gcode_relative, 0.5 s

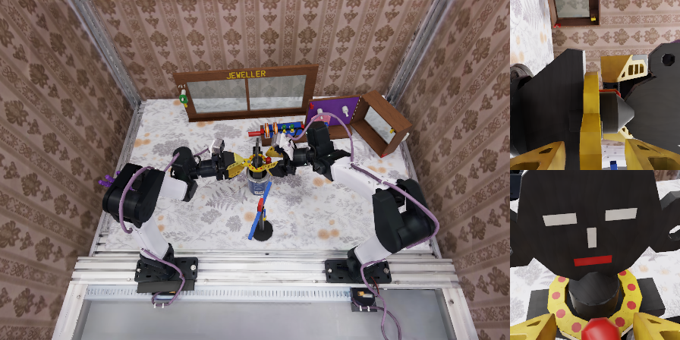R 305 -26 189, 13 92 -37, 99 -15 -1, 43. L 308 64 170, 17 -98 0, 0 0 100, 33. Camera -172 -22 947, 50 4 -86, 2 -100 -4

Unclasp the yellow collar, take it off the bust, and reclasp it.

T1 G91 G1 X0.4 Y1.4 Z5.8 A0.6 B-1.0 C0.4 S0.0
T2 G91 G1 X-0.2 Y0.2 Z-3.5 A0.4 B0.8 C0.0 S0.0
